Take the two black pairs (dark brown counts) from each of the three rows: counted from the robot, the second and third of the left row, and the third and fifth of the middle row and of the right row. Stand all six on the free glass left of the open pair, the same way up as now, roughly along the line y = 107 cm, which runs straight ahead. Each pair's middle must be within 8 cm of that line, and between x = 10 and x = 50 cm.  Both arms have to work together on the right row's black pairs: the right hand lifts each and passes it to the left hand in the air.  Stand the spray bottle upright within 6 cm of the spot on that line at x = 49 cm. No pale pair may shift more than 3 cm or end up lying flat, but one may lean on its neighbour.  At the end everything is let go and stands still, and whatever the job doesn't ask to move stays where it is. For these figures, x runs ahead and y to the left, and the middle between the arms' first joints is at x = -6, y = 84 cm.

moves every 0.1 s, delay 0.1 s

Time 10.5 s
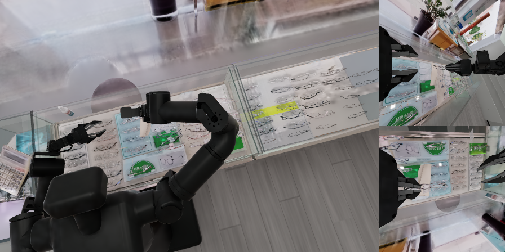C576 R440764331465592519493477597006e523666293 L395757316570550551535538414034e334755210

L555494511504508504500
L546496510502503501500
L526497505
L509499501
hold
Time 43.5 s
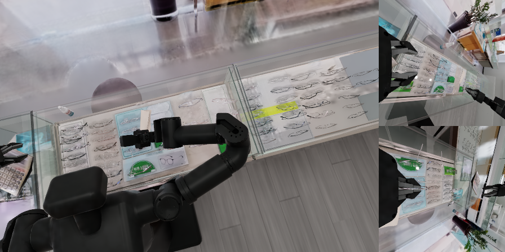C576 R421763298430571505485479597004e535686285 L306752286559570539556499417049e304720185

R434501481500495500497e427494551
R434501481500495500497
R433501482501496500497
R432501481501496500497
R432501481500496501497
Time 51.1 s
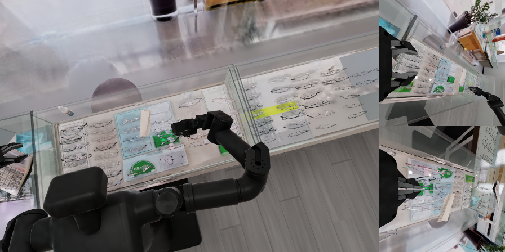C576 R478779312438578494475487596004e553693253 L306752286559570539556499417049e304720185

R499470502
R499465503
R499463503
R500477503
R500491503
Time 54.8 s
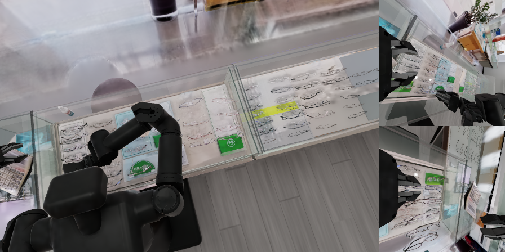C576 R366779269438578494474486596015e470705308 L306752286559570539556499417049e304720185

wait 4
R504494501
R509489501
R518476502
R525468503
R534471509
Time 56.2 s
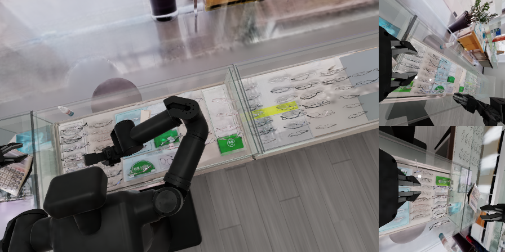C576 R396766277438578492472488595015e504694306 L306752286559570539556499417049e304720185

R562499522498500499500
R562499521498500500500e569495451
R561499522498500500500
R561500521
R560500522498500499500
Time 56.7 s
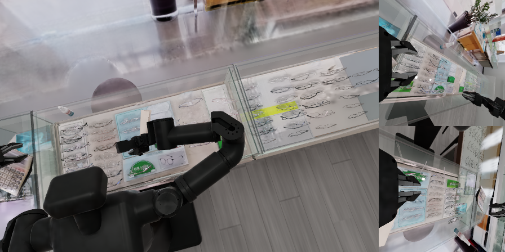C576 R427766288440579487469491595015e537691283 L306752286559570539556499417049e304720185

R561500521
R561500524499501500500
R560501523498501500500
R560501524498501499500
R561501524498500499500
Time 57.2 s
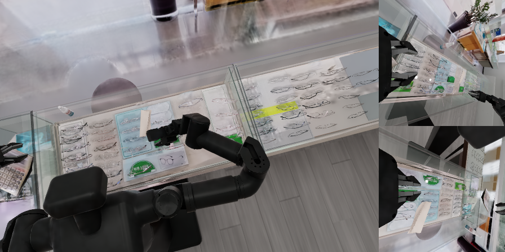C576 R458766298441579482466495594015e552692257 L306752286559570539556499417049e304720185

R559501524
R557502523499501499500
R546505518
R538508516
R521506507
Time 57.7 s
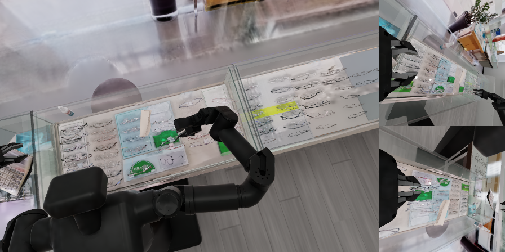C576 R485767308441579481465497594015e554692249 L306752286559570539556499417049e304720185

R506503502
hold
hold
R492508497
R486517495
R484520493
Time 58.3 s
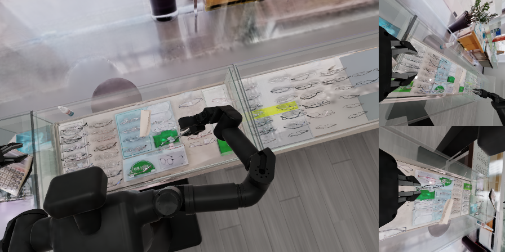C576 R487770310441579482466497594015e554692250 L306752286559570539556499417049e304720185

R484520493
R486516494
R489513494
R491511495
R492511495
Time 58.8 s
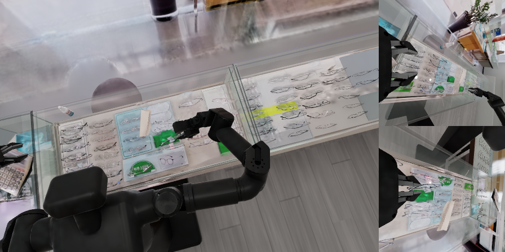C576 R481778307442579481466497594015e553693255 L306752286559570539556499417049e304720185

R495506497
R498502498
hold
hold
R499500500500499500485
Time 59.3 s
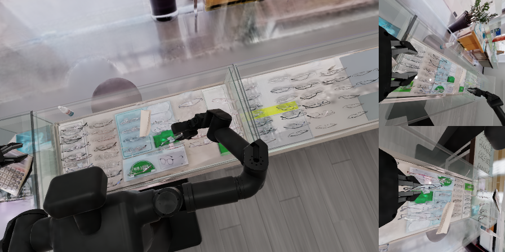C576 R480780306442579481466498594015e552693257 L306752286559570539556499417049e304720185

R499500500500499500485
R499500500500500500493
R500500500500500500495
R500500500500500500495
R500500500500500500495
R499495501
R499490502
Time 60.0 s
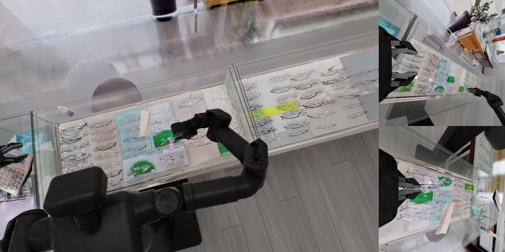C576 R479780306442579480465498594006e552693257 L306752286559570539556499417049e304720185

R498478505
R497470507
R496465509
R496463509
R497477506
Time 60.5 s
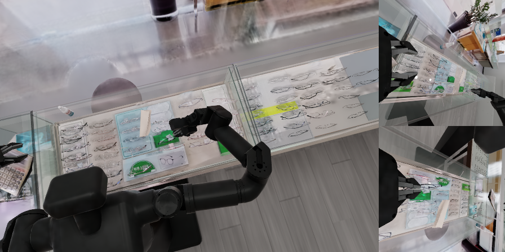C576 R478769308442579479465499594006e553692254 L306752286559570539556499417049e304720185

R498491504
hold
hold
R491497496
R482496492500501500495
R463494483500502501495
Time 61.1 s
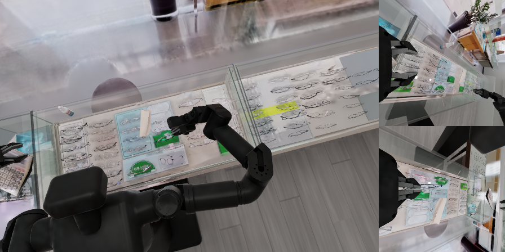C576 R476765308442579480466498594006e553692253 L306752286559570539556499417049e304720185

R450493476500503501495
R442494470500501501495
R441496470501501500495
R441498470500501500495
R442498469500501500495
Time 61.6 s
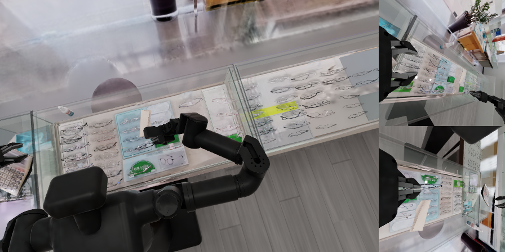C576 R450763297440579485473498596006e550691262 L306752286559570539556499417049e304720185

R443499470501501500495
R442499469501500500495
R442500469500500500495
R442500468500500500495
R443501470500501500495
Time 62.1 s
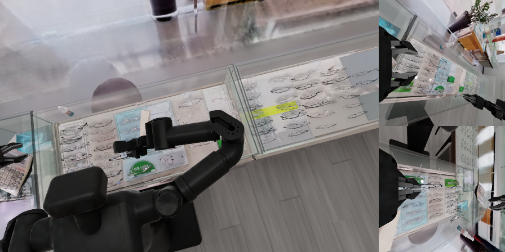C576 R420763282439579489479498598006e531689289 L306752286559570539556499417049e304720185

R443501470500501500495
R442501470500501500495e424506536
R441500469499501500495e422508527
R443502471500502500495
R443502472500502501495
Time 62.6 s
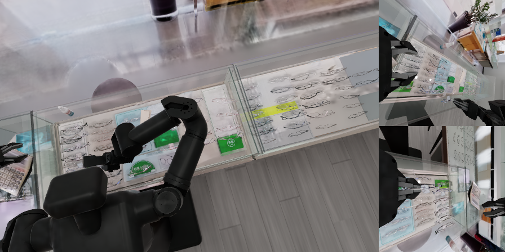C576 R392764268439579492484498599006e496693308 L306752286559570539556499417049e304720185

R453510477
R460517483
R469525488
R474528490
R485525494
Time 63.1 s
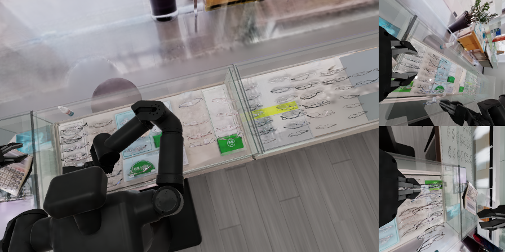C576 R371771260438578493485497599006e471701309 L306752286559570539556499417049e304720185

R494521496
R498514498e500517496
R500509498e502516496
R499504499499501500514
R499502501499501500512
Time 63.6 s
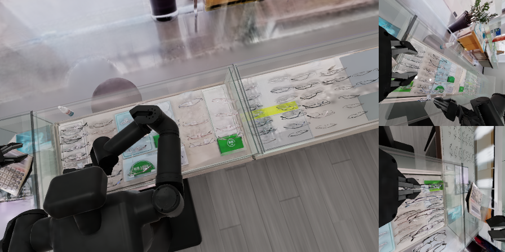C576 R368779258439579492485498599006e468708307 L306752286559570539556499417049e304720185

R499500501500501500509
hold
hold
hold
hold
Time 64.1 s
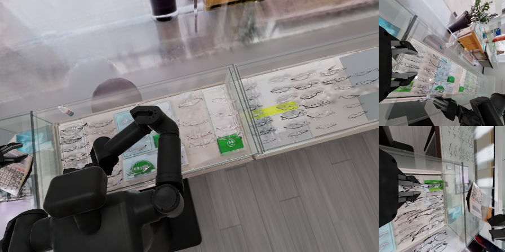C576 R368779259439579493486498599016e468709307 L306752286559570539556499417049e304720185

R504495501
R507490501
R515480503
R522471504
R523467513501500501506
R522466520501500501506
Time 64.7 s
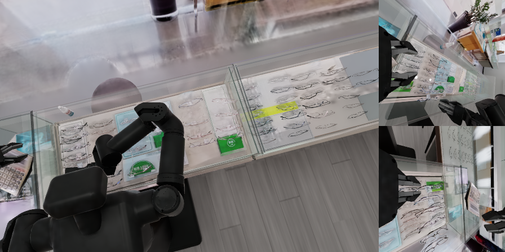C576 R375771259439579492486499599017e475704309 L306752286559570539556499417049e304720185

R520467534501500500518
R517467545501500500516
R516466552502501501524e539473498
R516466552502501501517e538475495
R509479533501502501510
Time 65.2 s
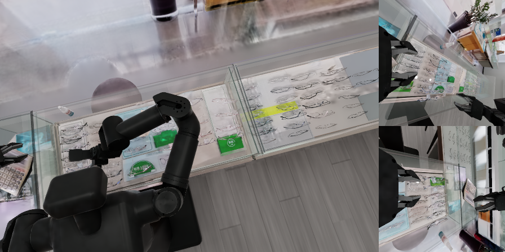C576 R385755277440579491484499599044e491691310 L306752286559570539556499417049e304720185

R502492514
hold
hold
hold
hold
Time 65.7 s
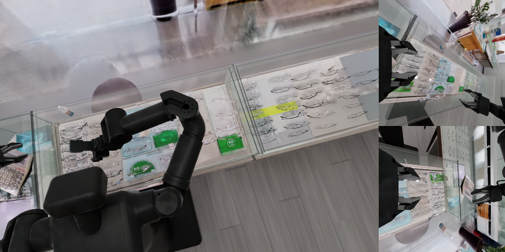C576 R386751283439579492486498599049e496688309 L306752286559570539556499417049e304720185

hold
hold
hold
hold
hold
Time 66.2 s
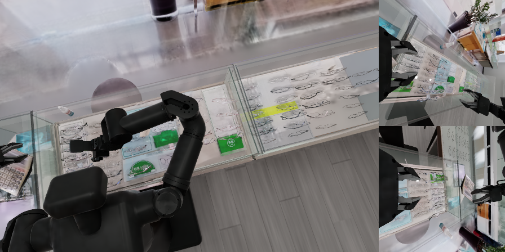C576 R386751283439579493486498599049e496688309 L306752286559570539556499417049e304720185

hold
hold
hold
hold
hold
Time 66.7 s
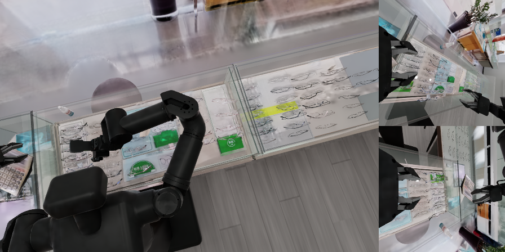C576 R386751283439579493486498599049e496688309 L306752286559570539556499417049e304720185

done
